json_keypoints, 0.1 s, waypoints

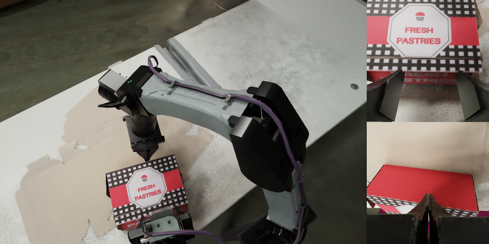R 328 -30 89, 1 17 -99, -27 -95 -16, 0. L 184 12 72, 91 -26 -32, -27 -96 0, 78. Camera 99 -1 685, 39 -25 -89, -54 -84 0
{"right": {"points": [326.4, -50.3, 207.1, 330.8, -20.9, 90.4, 325.3, -39.9, 87.1]}, "left": {"points": [74.4, 42.7, 110.0, 170.6, -35.3, 71.9, 197.3, 58.8, 72.3]}}

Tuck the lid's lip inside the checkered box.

{"right": {"points": [324.1, -51.6, 214.3, 328.4, -21.3, 97.9, 323.0, -40.2, 94.4]}, "left": {"points": [75.8, 42.9, 110.7, 172.1, -35.1, 72.2, 198.9, 59.8, 73.2]}}
